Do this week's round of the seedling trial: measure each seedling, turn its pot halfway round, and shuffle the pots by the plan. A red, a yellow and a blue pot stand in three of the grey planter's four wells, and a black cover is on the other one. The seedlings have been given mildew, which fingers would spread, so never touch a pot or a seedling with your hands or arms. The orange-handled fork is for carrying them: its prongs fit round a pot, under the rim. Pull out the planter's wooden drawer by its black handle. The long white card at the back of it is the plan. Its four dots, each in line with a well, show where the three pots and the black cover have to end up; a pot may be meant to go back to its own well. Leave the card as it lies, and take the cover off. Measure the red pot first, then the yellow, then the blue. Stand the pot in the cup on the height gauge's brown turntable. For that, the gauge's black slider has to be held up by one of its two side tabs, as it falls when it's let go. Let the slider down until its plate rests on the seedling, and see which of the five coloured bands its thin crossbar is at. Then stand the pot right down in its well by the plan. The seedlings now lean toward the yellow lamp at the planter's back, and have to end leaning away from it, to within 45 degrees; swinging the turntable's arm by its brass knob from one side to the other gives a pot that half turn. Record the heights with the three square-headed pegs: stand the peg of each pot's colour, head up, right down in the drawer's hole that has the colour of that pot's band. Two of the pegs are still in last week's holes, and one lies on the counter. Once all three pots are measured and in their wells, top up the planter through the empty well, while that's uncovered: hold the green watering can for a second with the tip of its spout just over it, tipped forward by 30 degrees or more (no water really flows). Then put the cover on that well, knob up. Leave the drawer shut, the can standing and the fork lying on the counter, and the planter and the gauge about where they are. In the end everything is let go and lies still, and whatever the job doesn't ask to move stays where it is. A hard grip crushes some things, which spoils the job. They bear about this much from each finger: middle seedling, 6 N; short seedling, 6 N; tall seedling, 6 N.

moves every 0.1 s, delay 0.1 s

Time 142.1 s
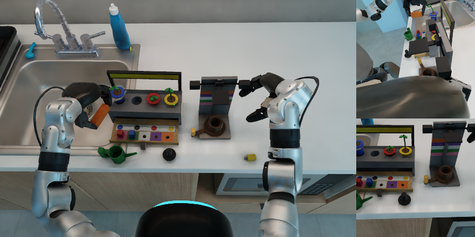C559 R538642345413547486499525597093e550631292 L443651343541590483539499592066e428636280

L500514499
L499514499
L500513499
L500513499
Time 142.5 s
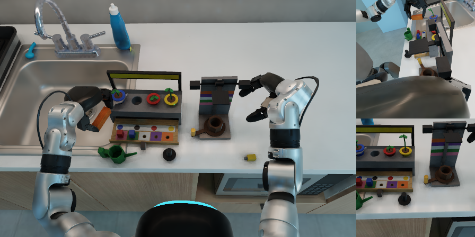C559 R538642345413547486499525597093e550631292 L444654343541590484539499592066e428637280

L499513499
L499510499
L499507499
L499505499
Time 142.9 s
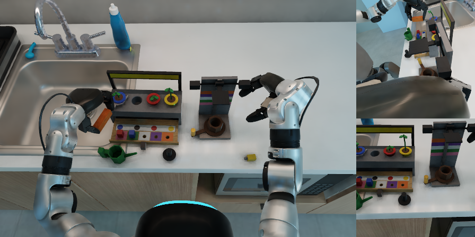C559 R538642345413547486499525597093e550631292 L444656343541590484539499592066e428638279

L500505498
L500504499
L500503499
hold
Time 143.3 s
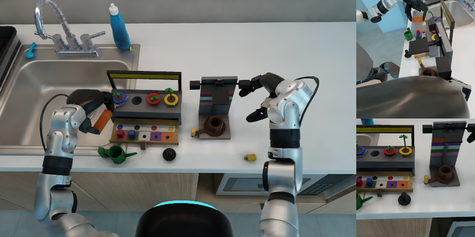C559 R538642345413547486499525597093e550632291 L443657343540590483539499592066e428639279

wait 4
R500512500 L498501494
R500524500 L496500489
R499533500 L494499484
R498534501 L494499483
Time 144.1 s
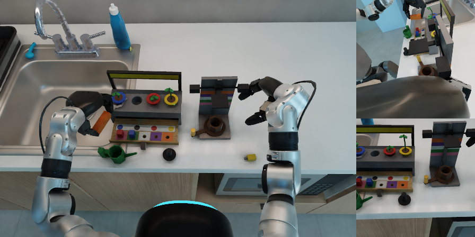C559 R538650345413548487500526597093e550636290 L442658339539591484540499592066e426639275

R498534501 L495497477
R499535500 L496495472499501499490
R499532500500499501500 L508491470499506499490
R499527500 L522487471499510498490
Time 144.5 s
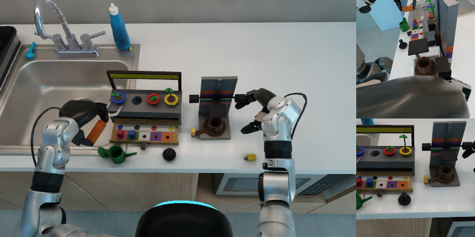C559 R537660345413548487499526597093e549641288 L440657331538591482540501592066e423640270

R499522500 L529486474500511498490
R499519499 L533488480502512498490
R500516499 L536492484503513498490
R499514499 L538496486502515498490
